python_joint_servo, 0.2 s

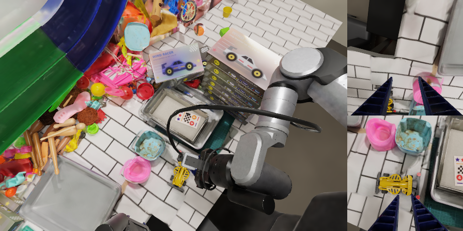R joints -68 -44 85 -136 -30 84 -3, 286 -40 124, 45 21 -87, 41 -91 0, 25. L joints -50 67 -52 -117 71 84 -80, 314 219 126, 0 2 -100, 94 33 1, 51. Camera 310 38 771, 22 -26 -94, -76 -66 1
right.servo_j([-1.182, -0.773, 1.479, -2.368, -0.516, 1.460, -0.047])
right.gripper.move(0.025)
left.servo_j([-0.868, 1.164, -0.906, -2.047, 1.240, 1.462, -1.391])
left.gripper.move(0.051)

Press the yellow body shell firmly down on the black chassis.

right.servo_j([-1.181, -0.773, 1.481, -2.367, -0.508, 1.460, -0.046])
right.gripper.move(0.026)
left.gripper.move(0.052)
